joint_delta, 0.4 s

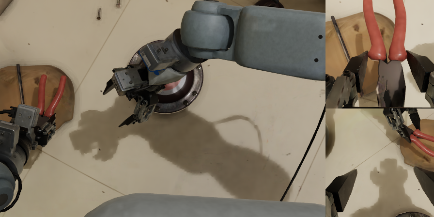R joints 10 70 -82 83 41 -5 -42, 313 145 238, -35 60 -72, 87 50 0, 78. L joints 2 -23 109 -106 -81 -26 -36, 319 324 117, 63 -8 -77, -18 -98 -4, 50. Camera 100 28 1198, 22 1 -97, 6 -100 0

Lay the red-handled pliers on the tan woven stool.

R517481504516506498487501 L628433384599409403476458
